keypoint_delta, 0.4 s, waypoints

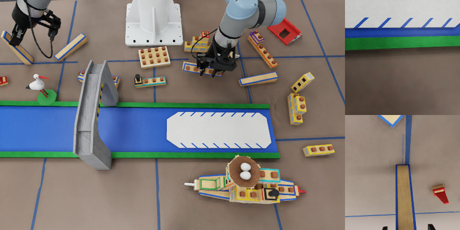R -562 657 614, -69 72 -5, 7 -1 -100, 57. L 172 721 522, -14 99 -5, -99 -14 5, 45. Camera 791, 4 91 42, 100 -5 0

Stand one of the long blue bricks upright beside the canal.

R500500500500500504500500496 L471510562506453379425439368
